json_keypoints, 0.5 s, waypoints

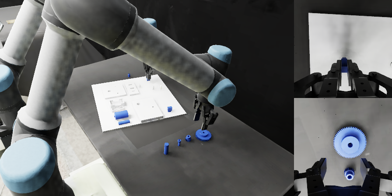R 589 -283 72, -10 3 -99, -31 -95 0, 50. L 674 174 42, 0 0 -100, -25 -97 0, 9. Camera 19 -702 660, 49 66 -57, 81 -59 0
{"right": {"points": [600.6, -286.1, 191.2, 599.8, -249.7, 71.6, 578.0, -316.1, 72.0]}, "left": {"points": [674.7, 174.3, 162.2, 670.8, 160.6, 42.2, 678.0, 188.3, 42.2]}}

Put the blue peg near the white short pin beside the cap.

{"right": {"points": [600.7, -286.1, 191.1, 599.7, -249.6, 71.5, 577.8, -316.2, 71.9]}, "left": {"points": [651.7, 203.9, 219.4, 648.9, 194.3, 99.4, 654.6, 213.6, 99.4]}}
